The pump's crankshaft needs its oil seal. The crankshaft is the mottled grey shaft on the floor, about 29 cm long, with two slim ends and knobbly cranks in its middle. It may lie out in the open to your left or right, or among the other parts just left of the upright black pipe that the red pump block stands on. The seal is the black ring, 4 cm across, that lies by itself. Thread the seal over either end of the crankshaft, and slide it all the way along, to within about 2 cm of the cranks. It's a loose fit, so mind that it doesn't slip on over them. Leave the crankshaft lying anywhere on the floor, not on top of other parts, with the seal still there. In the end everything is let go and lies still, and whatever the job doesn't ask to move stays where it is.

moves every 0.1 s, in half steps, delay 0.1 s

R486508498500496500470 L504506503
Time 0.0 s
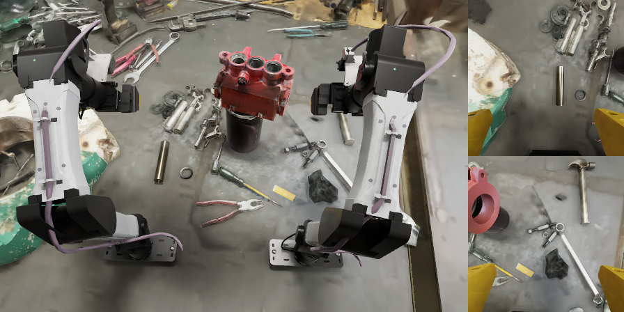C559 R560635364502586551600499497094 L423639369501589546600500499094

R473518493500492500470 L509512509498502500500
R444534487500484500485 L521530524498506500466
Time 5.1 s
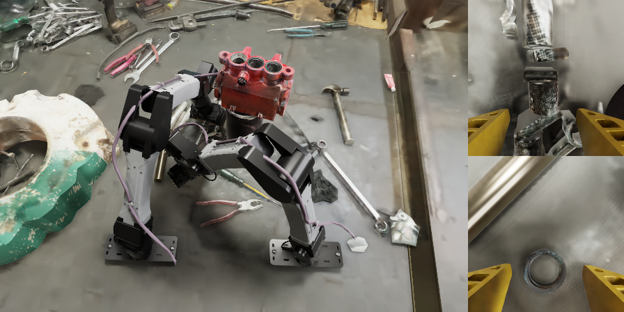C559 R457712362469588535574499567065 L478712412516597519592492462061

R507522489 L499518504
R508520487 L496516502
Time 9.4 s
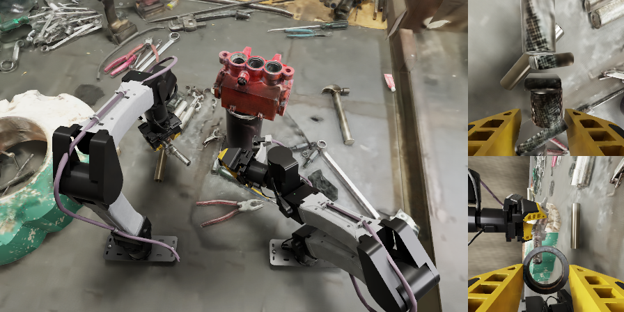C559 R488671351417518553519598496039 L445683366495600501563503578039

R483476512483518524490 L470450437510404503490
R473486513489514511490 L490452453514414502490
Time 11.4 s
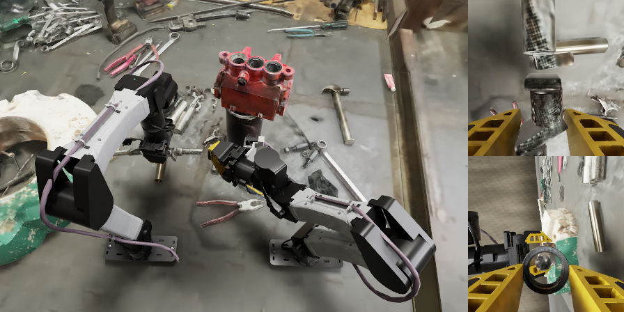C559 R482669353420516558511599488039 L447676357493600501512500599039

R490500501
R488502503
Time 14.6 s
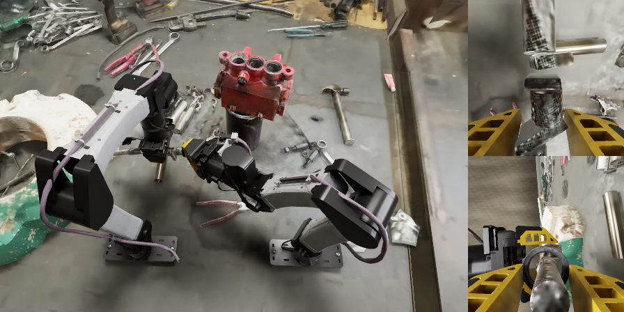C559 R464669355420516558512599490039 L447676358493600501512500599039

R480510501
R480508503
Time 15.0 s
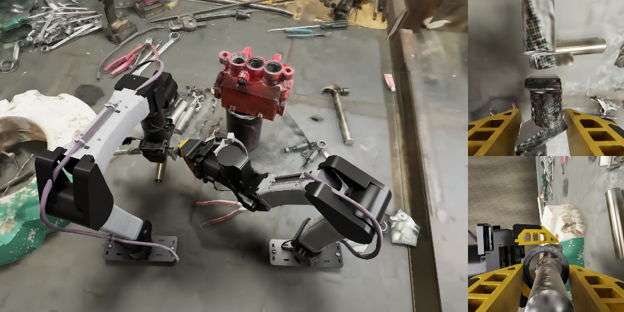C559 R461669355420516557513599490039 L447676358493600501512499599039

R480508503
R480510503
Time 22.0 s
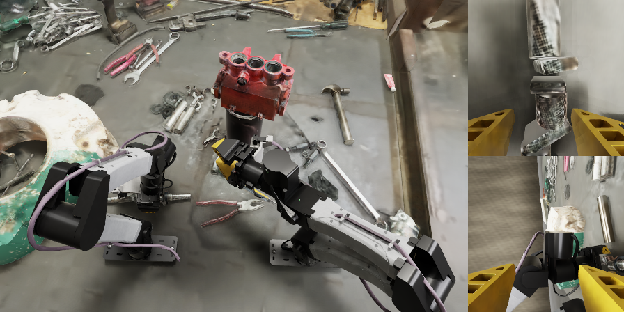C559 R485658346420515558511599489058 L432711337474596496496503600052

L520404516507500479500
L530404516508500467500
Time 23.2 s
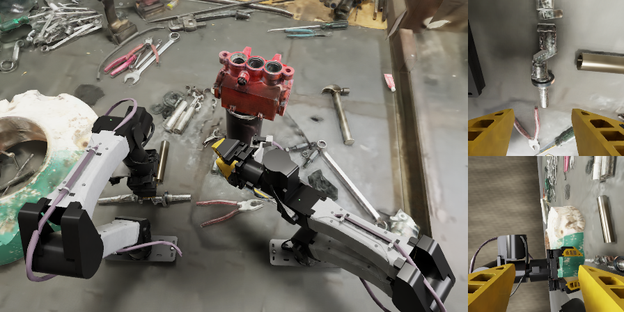C559 R485658346420515558511599489058 L441687339508600497496503600052

L501490504
L498494502
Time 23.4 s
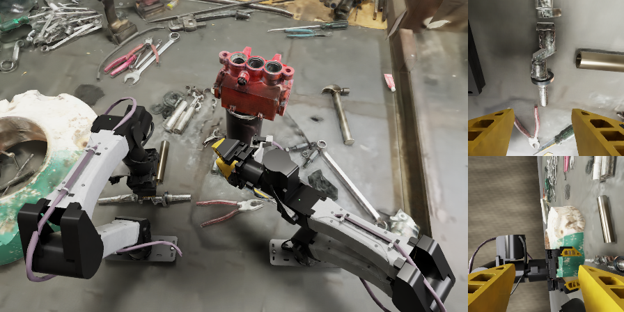C559 R485658346420515558511599489058 L441686339508600498496502600052

hold
hold
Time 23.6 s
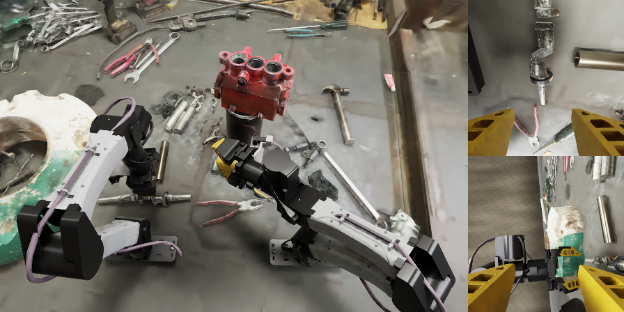C559 R485658346420515558511599489058 L441686339508600499496502600052

hold
hold
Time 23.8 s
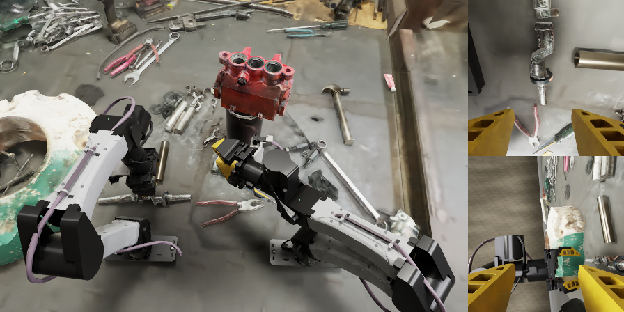C559 R485658346420515558511599489058 L441685339508600499496502600052

hold
L503500506502510502484
L506500513505520505484
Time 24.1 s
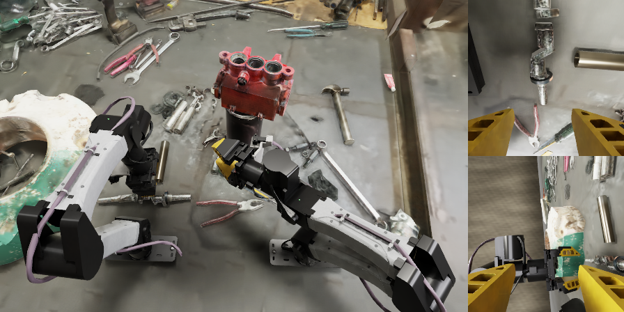C559 R485658346420515558511599489058 L441685339508600499497501600044

L509502527507540511492
L513504537510558517500
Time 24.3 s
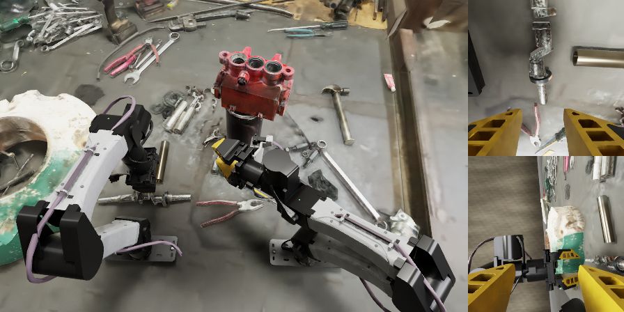C559 R485658346420515558511599489058 L442685340508600500504500600037

L512508549513576525500
L511510551516586528500
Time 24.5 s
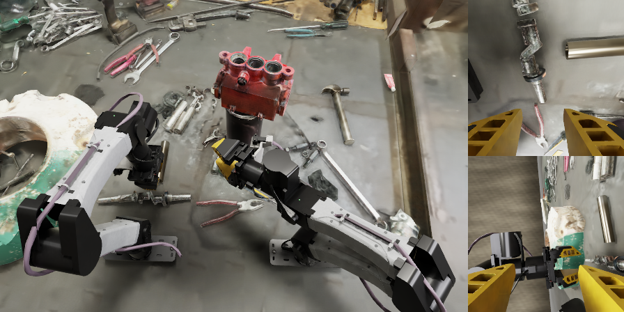C559 R485658346420515558511599489058 L444685344505600502521497598037

L509510553516588530500
L507508552516588532500
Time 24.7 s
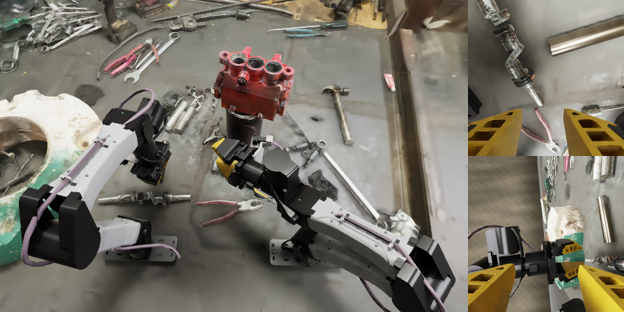C559 R485658346420515558511599489058 L445686348500600507542494590037

L509506555518592532500
L509506557518594534500
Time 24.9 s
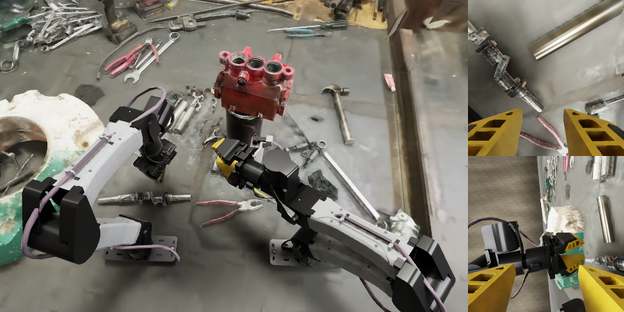C559 R485658346420515558510599489058 L447686352497599513561492579037

L511508555518594534500
L511510553516592534500
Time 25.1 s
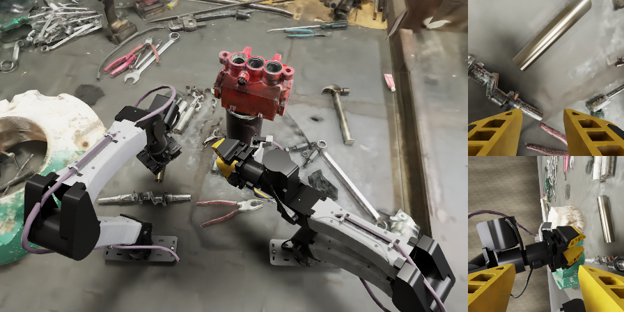C559 R485658346420515558510599489058 L449686358495597522582491557037

L515516557520592530500
L521524558519596526500
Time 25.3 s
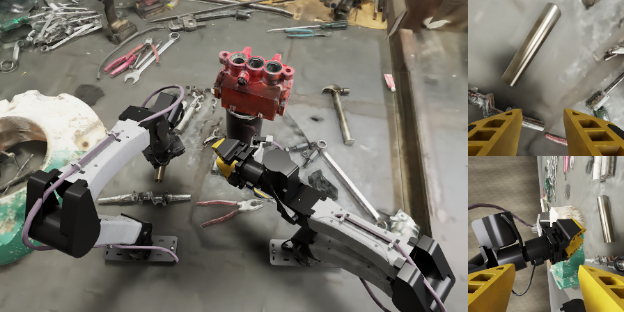C559 R485658346420515558510599489058 L450686363496596529590491543037

L527538551519594522500
L532552542516594518500
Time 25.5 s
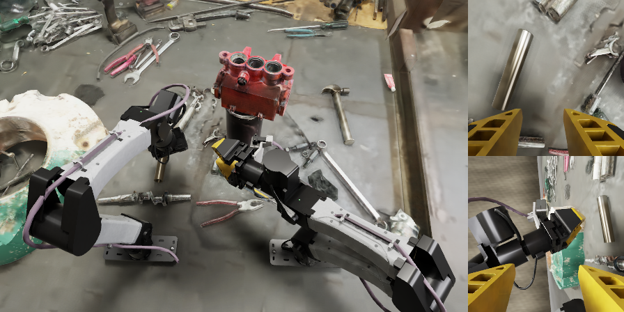C559 R485658346420515558510599489058 L453686369500592539598491520037

L538558542516596512500
L542560543515598508500
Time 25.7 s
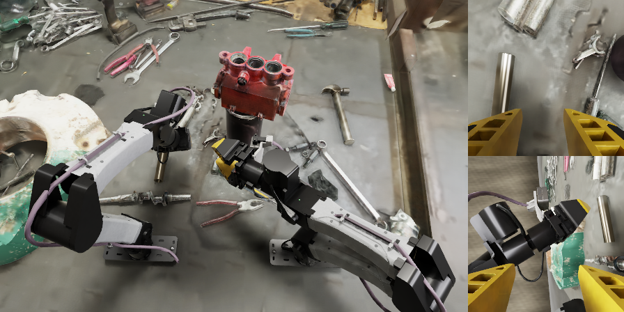C559 R485658346420515558510599489058 L456688375508588546600492497037

L545560539515598506500
L549560534515598504500
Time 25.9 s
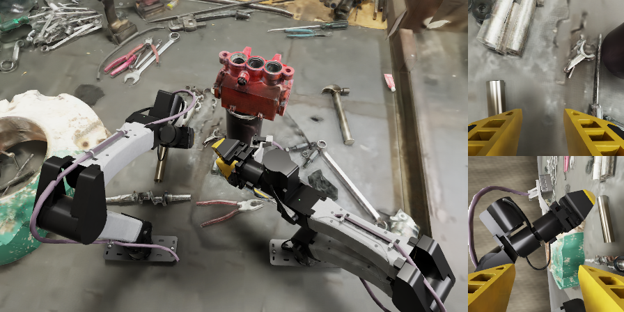C559 R485658346420515558510599489058 L459691381518585549597495475037

L555560533514598502500
L559562533516600498500
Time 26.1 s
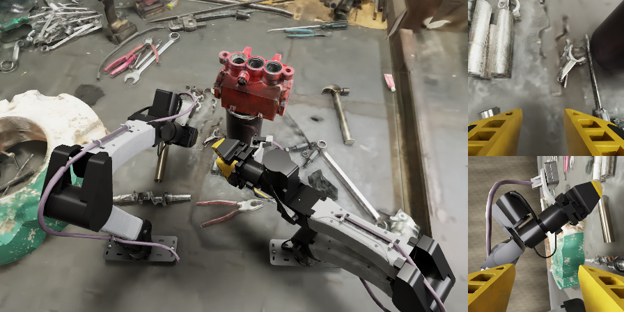C559 R485658346420515558510599489058 L462695386528583548589497454037

L562556528515594494500
L566540530519586490500
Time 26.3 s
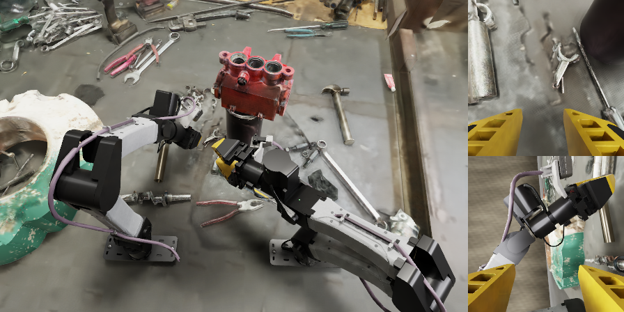C559 R485658346420515558510599489058 L465701389539582542576497435037

L559526521519568488500
L550520512512552486500
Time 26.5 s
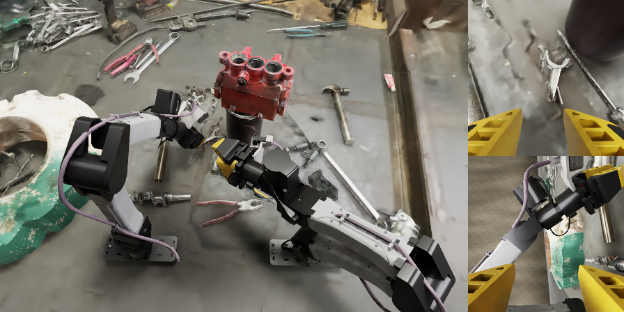C559 R485658346420515558510599489058 L469703391548579538563499422037

L533512502507534491500
L520506501505520493500
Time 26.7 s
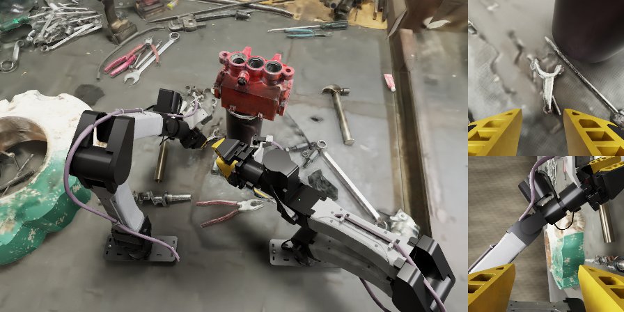C559 R485658346420515558510599489058 L472704392553577534555499416037

L514502500503512494500
L510504501501506496500
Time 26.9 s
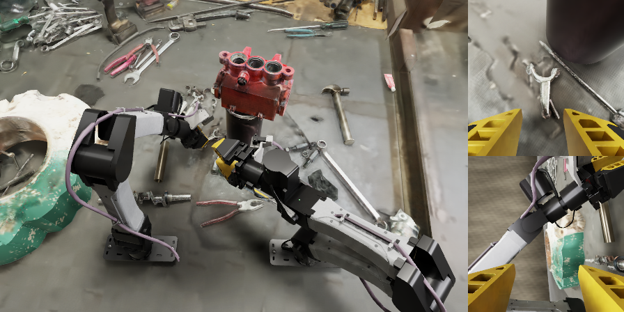C559 R485658346420515558510599489058 L472704392555577533552500415037

L508506501501504496500
L506506501
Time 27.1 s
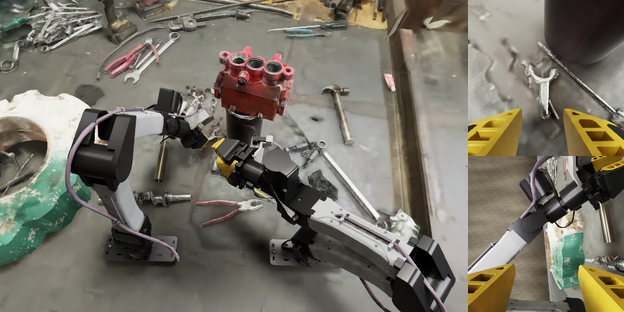C559 R485658346420515558510599489058 L473704392556576534552500414037

L506508497
L503508496
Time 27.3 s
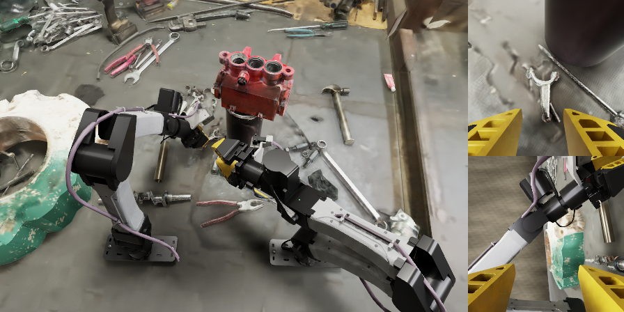C559 R485658346420515558510599489058 L473704392556576533551500414037

L502504498
L502504498
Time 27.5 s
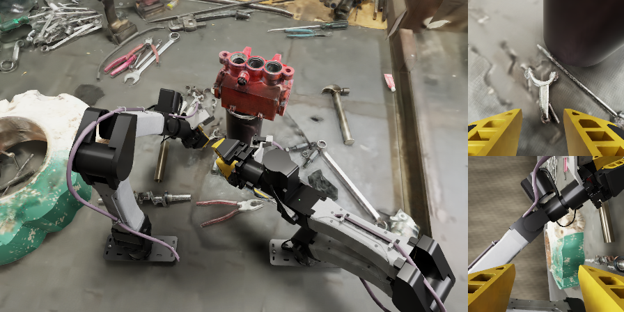C559 R485658346420515558510599489058 L473704392557575533551500414037

L499504496
L499504496
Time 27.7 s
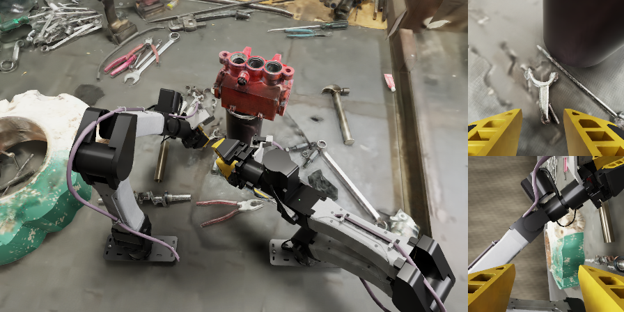C559 R485658346420515558510599489058 L473705392557575533551500414037

L499504496
L499504496
L499504496
L499504496
L499504496
L499504496
L499504496
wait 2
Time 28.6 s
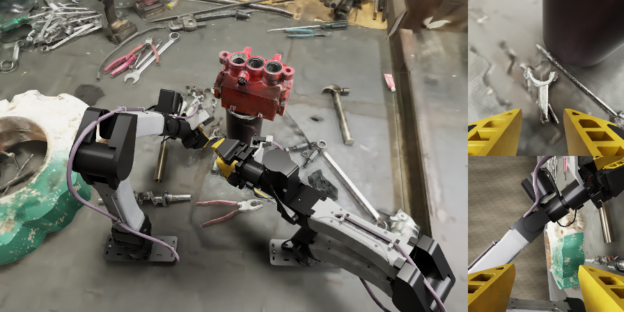C559 R485658346420515558510599489058 L473705392557575533551499414037

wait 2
L507512505
L513522510
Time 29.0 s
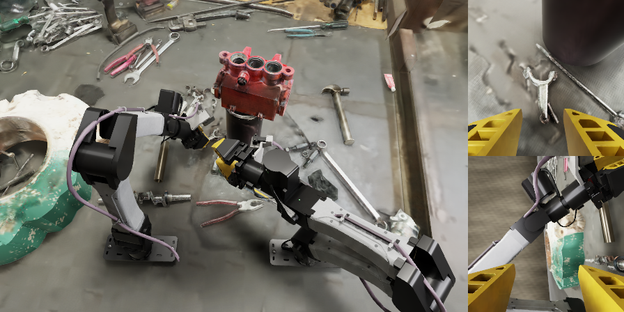C559 R485658346420515558510599489058 L473705392557575534551500414037

L513522506
L511522505
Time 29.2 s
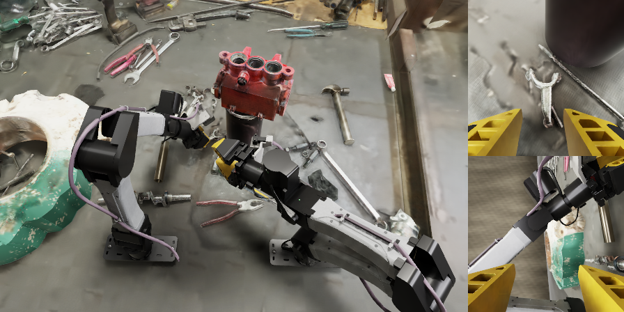C559 R485658346420515558510599489058 L474708393557575533551499414037

L511518507
L511520507
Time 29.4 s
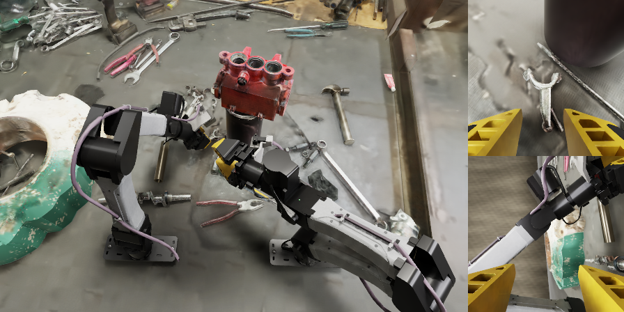C559 R485658346420515558510599489058 L475709394558575533550500414037

L511520505
L506514503
